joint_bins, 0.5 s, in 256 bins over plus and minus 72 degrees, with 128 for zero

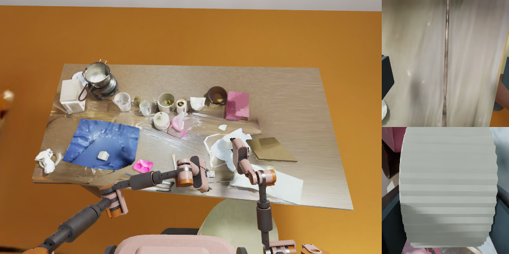R joints 110 -88 -96 -101 8 69 88, 562 -246 69, 77 14 -62, -62 -10 -78, 40. L joints -127 -106 163 -83 -34 86 1, 382 -119 57, 2 -38 -93, -99 -12 2, 78. Camera 56 -34 1289, 44 0 -90, 1 -100 1

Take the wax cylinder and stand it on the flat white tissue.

128 129 127 128 128 128 129 0 129 126 127 129 132 131 132 242
